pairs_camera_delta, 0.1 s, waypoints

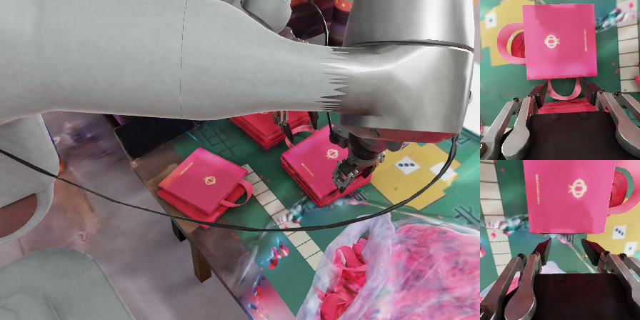R 235 48 941, 7 49 87, 84 -51 22, 61. L 145 -61 1041, 31 77 56, -84 50 -22, 61. Camera 778, 0 -68 -73

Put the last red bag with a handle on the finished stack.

R: position x=+0 y=-8 z=-9 rotation rx=+0.0 ry=-0.3 rz=-0.1 | L: position x=-1 y=-8 z=-8 rotation rx=+0.1 ry=-0.6 rz=-0.2
